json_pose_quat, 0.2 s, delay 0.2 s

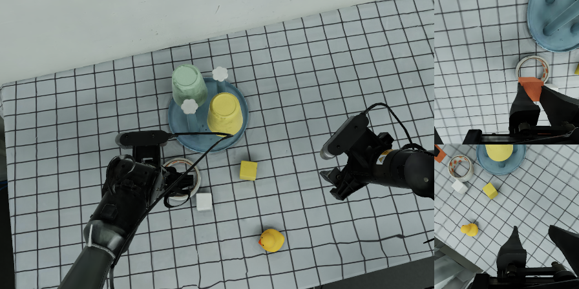R 299 -223 112, 33 20 -92, 51 -86 -1, 58. L 364 109 79, 18 -4 -98, -21 -98 0, 27. Camera 202 20 778, 28 -5 -96, -27 -96 -3
{"right": {"position": [0.299, -0.223, 0.112], "rotation": [0.056, -0.945, -0.260, -0.190], "gripper": 0.058}, "left": {"position": [0.364, 0.109, 0.079], "rotation": [0.011, 0.990, -0.107, 0.091], "gripper": 0.027}}

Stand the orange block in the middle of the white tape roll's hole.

{"right": {"position": [0.300, -0.223, 0.112], "gripper": 0.057}, "left": {"position": [0.378, 0.079, 0.070], "rotation": [0.018, 0.986, -0.135, 0.094], "gripper": 0.021}}
